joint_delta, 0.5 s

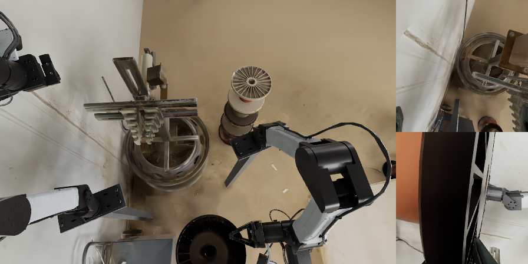R joints 166 124 57 -33 73 8, -250 -82 967, 28 92 -28, 2 29 96, 23. L joints -16 76 98 -84 -7 -13, 269 256 1265, 48 -1 -88, -2 -100 0, 98. Camera -181 10 1721, 36 -15 -92, -38 -93 0

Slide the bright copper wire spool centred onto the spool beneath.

R529539577380495623477
